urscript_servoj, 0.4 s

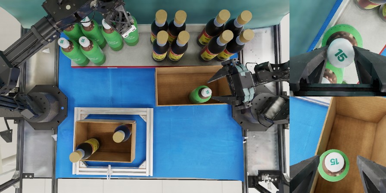R joints -39 -40 46 41 60 -69, 62 -211 250, -17 68 -71, 96 27 3, 48. L joints 38 11 -13 -1 71 6, 301 80 265, 21 -29 -93, -84 -54 -2, 29. Camera 3 2 870, 6 2 -100, 0 -100 -2
servoj([-0.6789, -0.6934, 0.8105, 0.7124, 1.0508, -1.2096]) # right
rq_move(51) # right
servoj([0.6624, 0.1936, -0.2330, -0.0229, 1.2374, 0.1030]) # left
rq_move(134) # left

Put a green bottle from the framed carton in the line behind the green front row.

servoj([-0.6727, -0.6831, 0.8276, 0.7289, 1.0491, -1.2155]) # right
rq_move(56) # right
servoj([0.6638, 0.2071, -0.2211, -0.0402, 1.2306, 0.1087]) # left
rq_move(255) # left
